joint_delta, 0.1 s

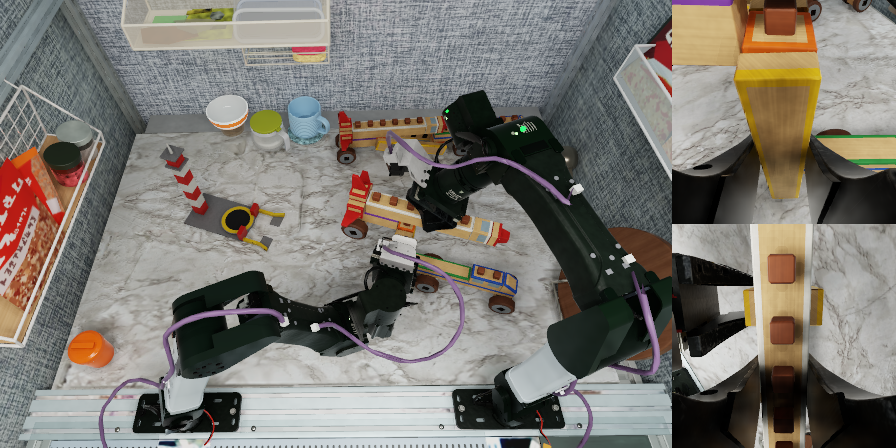R joints 20 92 99 -77 -23 -47, 290 -154 234, 16 48 -86, 94 -33 -1, 32. L joints -72 115 56 54 -51 -7, 283 -118 124, 94 -34 -6, -34 -94 5, 32. Camera -117 3 859, 54 1 -84, -1 -100 -2

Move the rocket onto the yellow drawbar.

R498494479514496499468 L500500500499500500468
